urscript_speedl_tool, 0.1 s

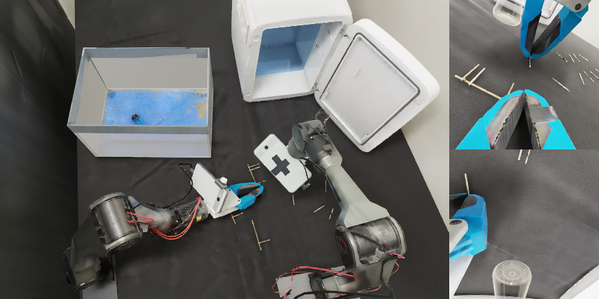R 214 942 292, -2 100 5, -61 -5 79, 1. L 119 949 233, 83 38 42, 55 -40 -73, 0. Camera 968, 1 93 36, 100 -1 0

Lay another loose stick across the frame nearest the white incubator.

speedl(in_tool([0.091, 0.082, 0.023, -0.07, 0.08, 0.45]), a=5) # right
rq_move(255) # right
speedl(in_tool([0.000, 0.000, 0.000, 0.00, 0.00, 0.00]), a=5) # left
rq_move(255) # left
